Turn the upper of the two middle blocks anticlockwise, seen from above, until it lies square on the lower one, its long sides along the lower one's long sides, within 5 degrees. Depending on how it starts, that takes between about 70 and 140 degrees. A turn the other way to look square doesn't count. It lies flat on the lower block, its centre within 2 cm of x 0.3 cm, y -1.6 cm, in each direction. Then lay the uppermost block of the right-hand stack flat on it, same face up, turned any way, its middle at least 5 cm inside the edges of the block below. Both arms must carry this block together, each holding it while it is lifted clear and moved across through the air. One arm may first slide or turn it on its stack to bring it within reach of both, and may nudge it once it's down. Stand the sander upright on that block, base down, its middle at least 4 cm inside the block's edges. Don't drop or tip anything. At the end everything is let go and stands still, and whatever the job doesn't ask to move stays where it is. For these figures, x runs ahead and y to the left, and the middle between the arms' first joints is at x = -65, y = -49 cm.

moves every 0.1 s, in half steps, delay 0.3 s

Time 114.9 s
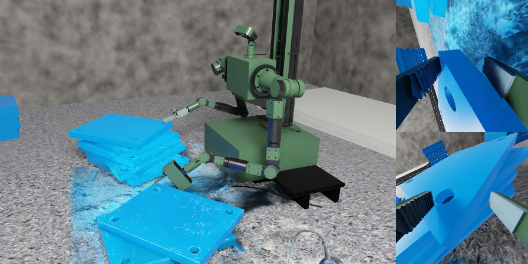C520 R442684797413537467478531593086e580683850 L448726648422562505562578498064e586689623

L494494500
L494494500
L494492500
L496492499
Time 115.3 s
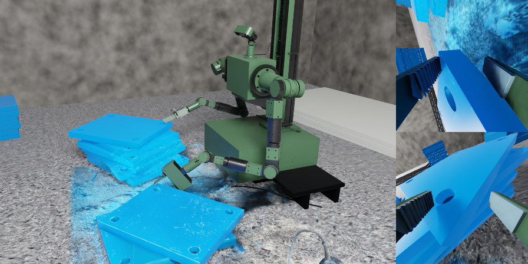C520 R442684797413537467478531593086e580683850 L448726648422563505563578499063e585689623

L496494499
L494496498
L494496498
L493496495
L500500500500500500490
L500500500
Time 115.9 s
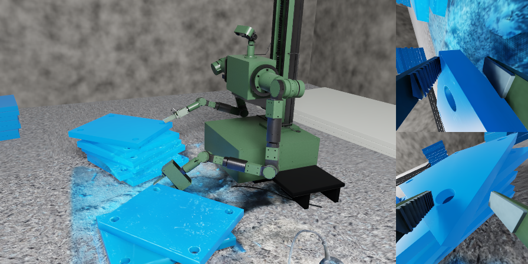C520 R442684797413537467478531593086e580683850 L447726648422563505563578500063e585689623

L501494498497500501460
L507496505497502501460
L513500505497502501460
L509500505497502501460
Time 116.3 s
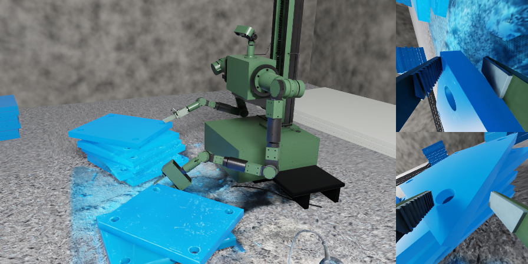C520 R442684797413537467478531593086e580683850 L448726648422563505563578501059e585689622

L503500503500500500460
L500498500500500500460
L502500501498500499460
L502500501498500499529
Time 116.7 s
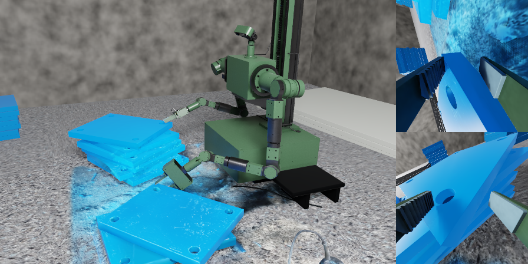C520 R442684797413537467478531593086e580683850 L448725649422562505562579500052e586689623

L500500500500502500530
L500500500502500501523
hold
hold
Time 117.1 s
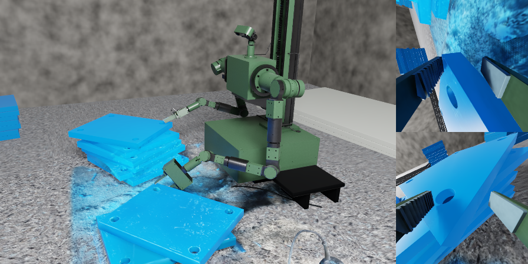C520 R442684797413537467478531593086e580683850 L449725649422562505562578498067e586690623

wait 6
L499502497
L496502494498500499500
L496502494
L496504494497502501500
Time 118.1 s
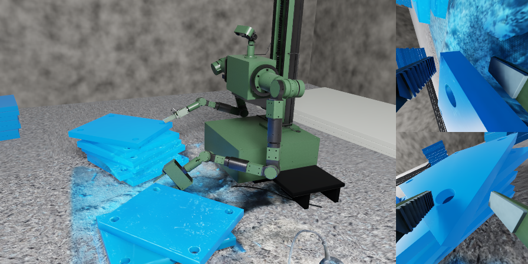C520 R442684797413537467478531593086e580683850 L449725648422562505562578499081e586689623

L496504492
L498502495497500501460
L498500499498500499460
L500500500500500500460
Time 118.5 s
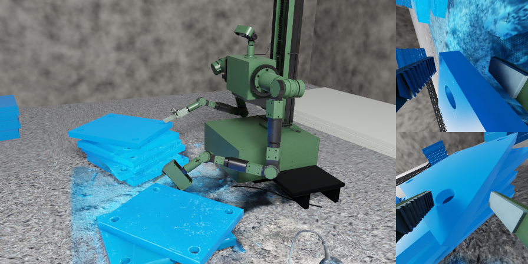C520 R442684797413537467478531593086e580683850 L448726648422562505562579498081e586689623

L498500499499502502460
L500500500498502499460
L500500500498502499460
hold
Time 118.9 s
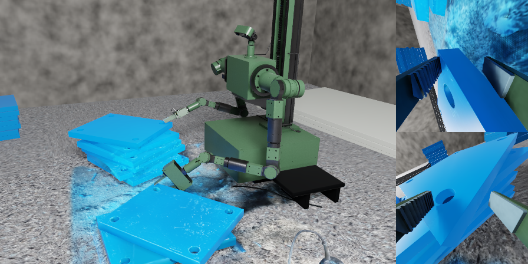C520 R442684797413537467478531593086e580683850 L448726647421562505562579499062e586689622

hold
hold
hold
hold
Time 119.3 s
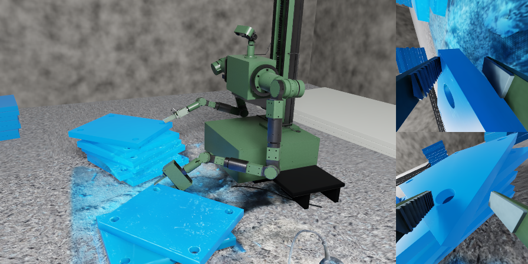C520 R442684797413537467478531593086e580683850 L448726647422562505562579499062e586689622

L498498499
hold
L498496499
L498496499
L498496499
hold
L498498499
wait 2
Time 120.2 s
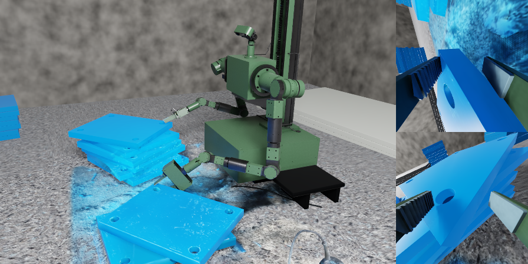C520 R442684797413537467478531593086e580683850 L448726647422562505562578500062e586689622

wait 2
L498498499
L498496499
L498496499
L498494499
L498494499
L498496499
L496496499
L496496499
L498496499
L498496499
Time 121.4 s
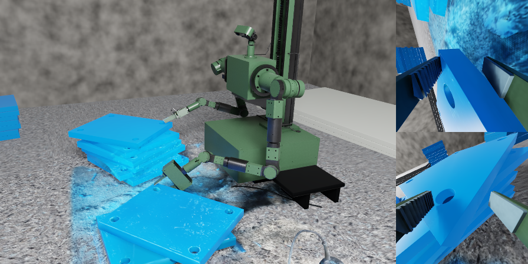C520 R442684797413537467478531593086e580683850 L448726647422563505563578500062e585689621

hold
L498496499
L498498499
hold
L496496499
L496496499
L498496499
L498496499
L498498499
L498498499
L498496499
L496496499
L496496499
L496494499
L496492499
L496492499
L496494499
L496492499
L496492499
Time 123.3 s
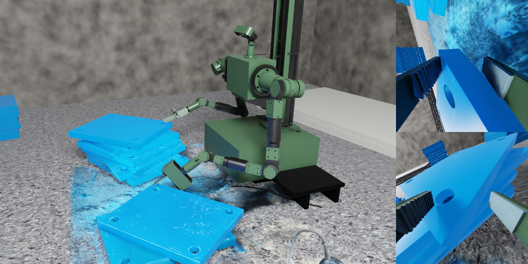C520 R442684797413537467478531593086e580683850 L448726647423563505563577500062e585689621

L496494499495502502490
L496494499495502502490
L496494499
L496494499
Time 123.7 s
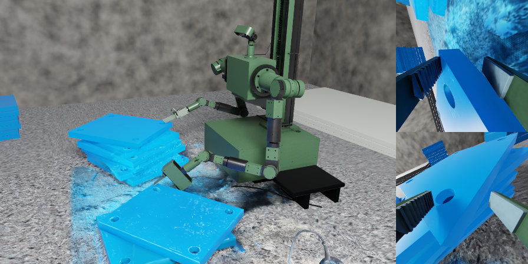C520 R442684797413537467478531593086e580683850 L448726647423564505564577500061e585689621

L496494499
L496494499
L496494499
L496492499
L496492499
L496494499
L496494499
L496494499
L498496499
L498496499
L496494499
L496494499
L496494499
L494496498
L492496497
L491494497
L489494494
L500500500500500500460
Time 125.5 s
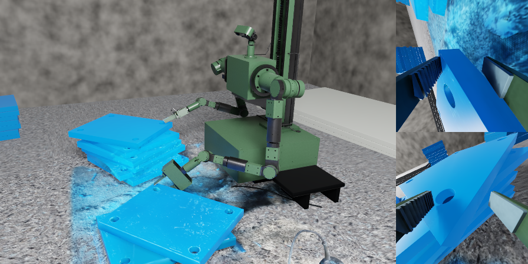C520 R442684797413537467478531593086e580683850 L448726647423563505564577500061e585689622

L500500500500500500460
L500494489495500502460
L506498500497500501460
L512502507498500499460
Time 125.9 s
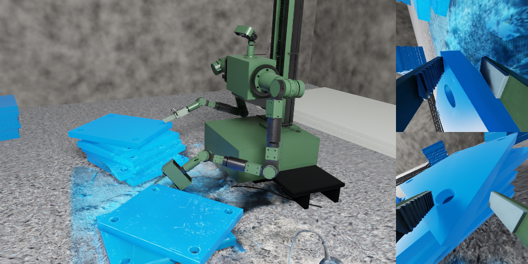C520 R442684797413537467478531593086e580683850 L448725648423563505563577502055e585689621

L509502503500500500460
L504502501500502500460
L502500501500502500460
L500500500498500499460
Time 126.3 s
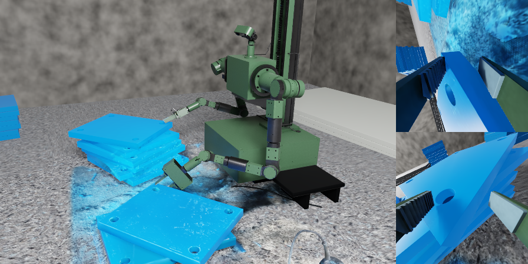C520 R442684797413537467478531593086e580683850 L449724649422562505562578501048e586689622

L500502500498500499460
hold
hold
hold
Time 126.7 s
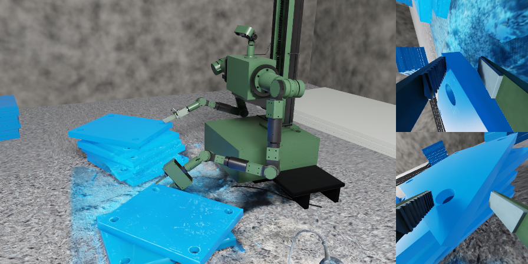C520 R442684797413537467478531593086e580683850 L449724649422562505562578501048e586689622

L500500500500500500535
L500500500500500500535
L500500500503498499528
L500500500503498499508
hold
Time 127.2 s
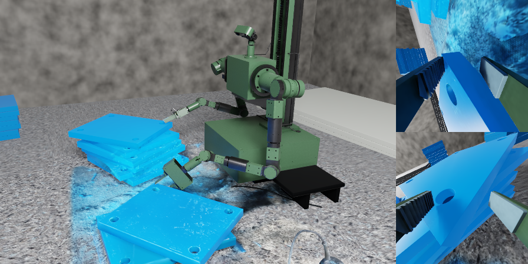C520 R442684797413537467478531593086e580683850 L449724648422562505562578499074e586689622

hold
hold
L506502517
L508504535
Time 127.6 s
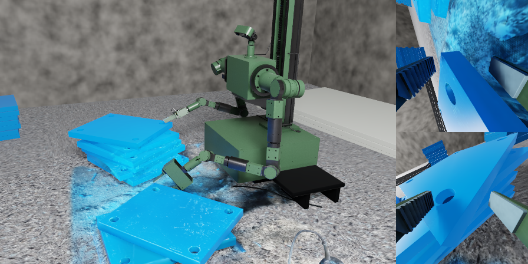C520 R442684797413537467478531593086e580683850 L449725648422562504563578500082e586689622

L513498547
L514490554
L511460545500500500488
L509436533500500500488
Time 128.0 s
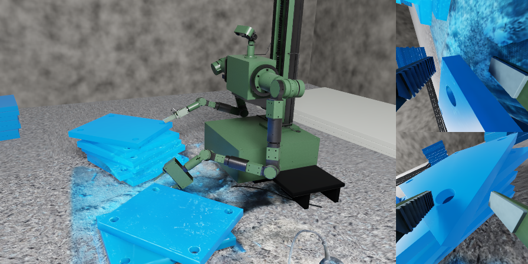C520 R442684797413537467478531593086e580683850 L450724653422562504562578500082e586690625

L503418510500500500465
L495408490500500500468
L491414478500500500460
L493424474500500500466
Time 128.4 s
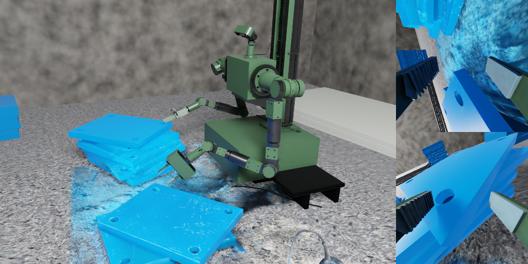C520 R442684797413537467478531593086e580683850 L453713661422563505563578500057e584691629

L495458483499500502481
L497488497499500502493
hold
hold
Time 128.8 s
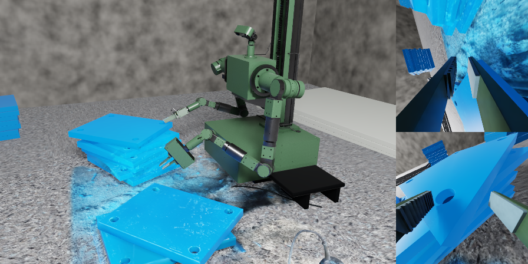C520 R442684797413537467478531593086e580683850 L450696656421561504561579500014e579689626

hold
hold
L503502492e503500492
L508504473504496501500e516498480
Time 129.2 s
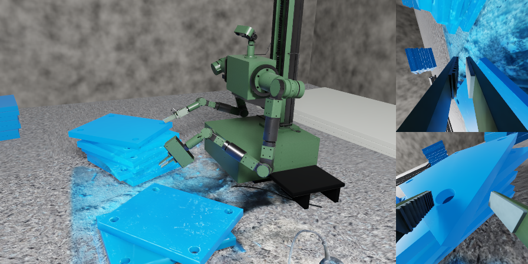C520 R442684797413537467478531593086e580683850 L451697656421561504561579500011e579688624

L515510448506490502500e531496462
L524512424507484505500e545492446
L534508402508482507500e562484429
L542504385510480508500e573474416
L547494377511480510500e581462406
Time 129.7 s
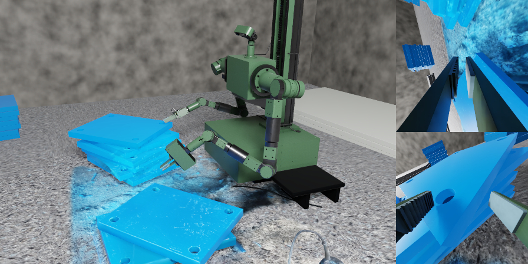C520 R442684797413537467478531593086e580683850 L454700647421561501561579507011e585687617

L552482374512482513500e588448398
L558466376512484513500e592432395
L558450387512488515500e590414394
L557436404513494516500e585398395
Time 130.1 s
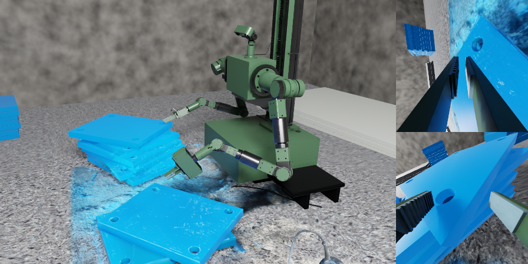C520 R442684797413537467478531593086e580683850 L463698622416554494551582524011e600679599

L553426426514500514500e577382400
L548416451515504512500e562368406
L544414478516510508500e550358416
L540414506518516504500e536352426
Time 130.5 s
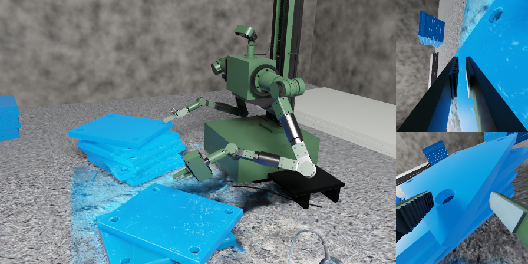C520 R442684797413537467478531593086e580683850 L474684601411545495540584536011e617659578

L537420533519520501500e521348437
L536430554518522496500e505350451
L537442569518524492500e491356461
L538454578517526487500e481366472
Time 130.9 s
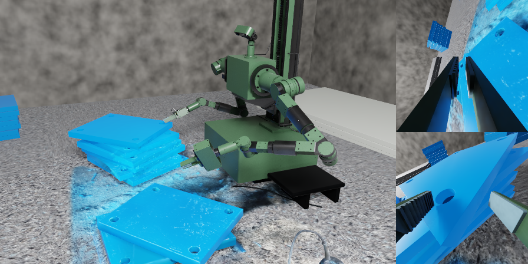C520 R442684797413537467478531593086e580683850 L483666601409541510540579545011e625630562

L540468583516526485500e473380481
L538478582515522482500e468396488
L537488573511520483500e466412494
L533492561510516484500e471430498
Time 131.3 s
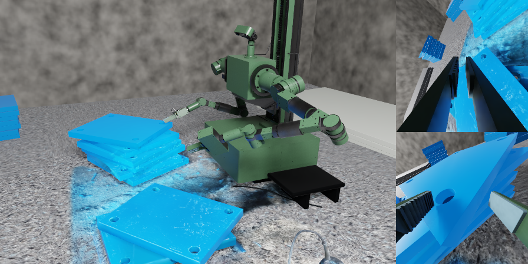C520 R442684797413537467478531593086e580683850 L491655617416544531554569548011e623603555

L524490545506512489500e478450501
L516496527503508492500e487472502
L507500511e496490501
hold
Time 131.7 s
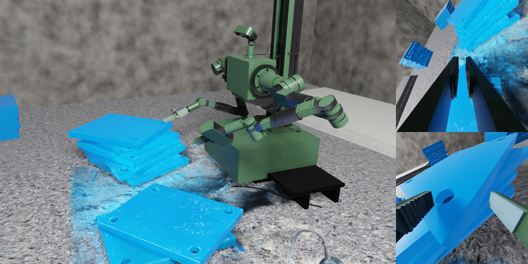C520 R442684797413537467478531593086e580683850 L497653630426550544567559546011e618588554

hold
hold
hold
L496504492500498500500e500500500
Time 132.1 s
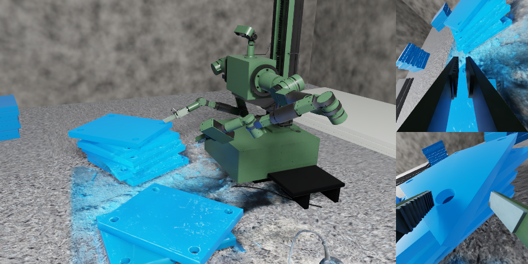C520 R442684797413537467478531593086e580683850 L498653631427551546569557545011e616585554

L490514475498492495500e494492500
L482526451493482491500e482478502
L475538429492474486500e470468502
L465542415488470485500e456462503
L458542406488464485500e440462506
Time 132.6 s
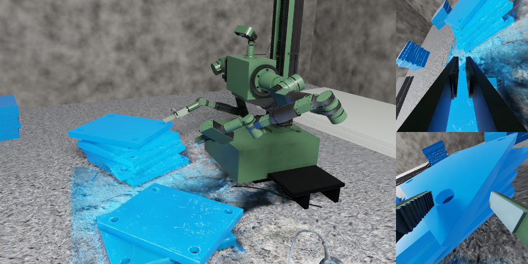C520 R442684797413537467478531593086e580683850 L496655626426554540567555549011e614583554

L449540407490460488500e423464508
L437532417490458492500e407470511
L425526436492458497500e390484515
L414520462499460504500e378500519
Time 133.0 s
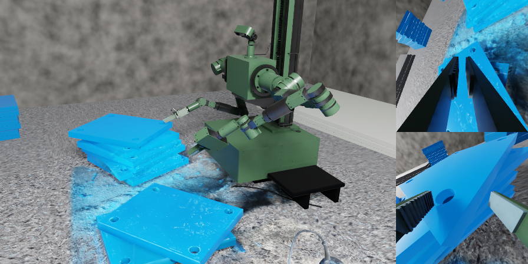C520 R442684797413537467478531593086e580683850 L488662609425563519560554559011e604577555

L406518495507460511500e369520526
L402520530513462516500e362542533
L404526565523464519500e363566541
L412530594533464521500e369586550
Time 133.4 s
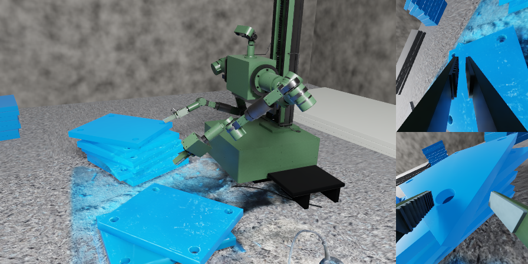C520 R442684797413537467478531593086e580683850 L471666596422562493537555574011e582574559

L428536614541464521500e381604558
L445540627548462520500e395620566
L463544629551460517500e412628572
L484550626555458512500e429632576
